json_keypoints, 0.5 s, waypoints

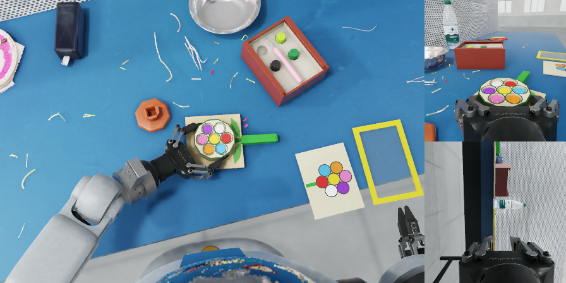R 143 -423 15, 100 6 1, -1 1 100, 33. L 358 -45 21, 41 -85 -33, -90 -44 0, 90. Camera 80 2 1021, 27 -4 -96, -13 -99 0
{"right": {"points": [23.5, -430.2, 14.8, 143.5, -423.7, -11.2, 143.2, -423.1, 42.2]}, "left": {"points": [309.0, 56.7, 60.6, 308.8, -69.3, 21.2, 407.7, -21.4, 21.0]}}

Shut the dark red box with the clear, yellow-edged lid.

{"right": {"points": [23.9, -430.7, 2.2, 143.6, -424.4, -25.1, 143.8, -424.2, 28.9]}, "left": {"points": [309.1, 57.6, 59.6, 327.4, -59.2, 19.4, 389.8, -28.8, 19.2]}}
